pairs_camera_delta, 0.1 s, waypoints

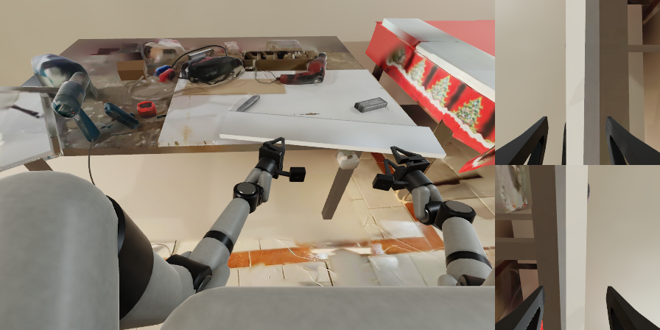R 433 -28 738, -21 -69 69, 0 -71 -71, 49. L 104 -58 769, 47 -63 62, 0 71 71, 49. Base. Camera 516, 0 -70 -71

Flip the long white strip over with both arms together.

R: position x=-4 y=-11 z=+11 rotation rx=+0.1 ry=+0.4 rz=-0.2 grip=-7 | L: position x=+7 y=-12 z=+11 rotation rx=+0.4 ry=-0.5 rz=+0.1 grip=-7 | base forward=+0 left=+0 turn_left=+0.0
